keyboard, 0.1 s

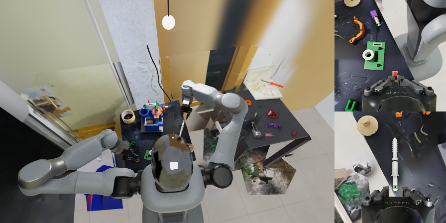R 108 1178 691, -6 98 -21, -96 0 29, 27. L -232 1155 368, 38 92 -8, -20 0 -98, 8. Camera 1247, -2 84 54, 100 2 0

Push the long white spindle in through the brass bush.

R> x1 L> d3 r6 w9 q4 x8
